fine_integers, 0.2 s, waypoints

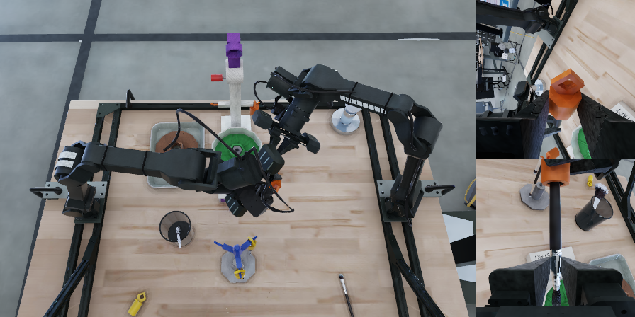R 91 -79 208, -58 48 -66, 24 88 42, 12. L -1 -76 258, 23 -75 -63, -43 50 -75, 28. Camera -294 4 1020, 42 1 -91, 0 -100 -1
9146,-7928,20850,-1107,-23816,-6436,1191,-130,-7551,25768,-7831,27116,-13540,2760

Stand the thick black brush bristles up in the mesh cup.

9735,-7810,20435,-1027,-23798,-6460,0,-130,-7551,25768,-7861,27111,-13561,0
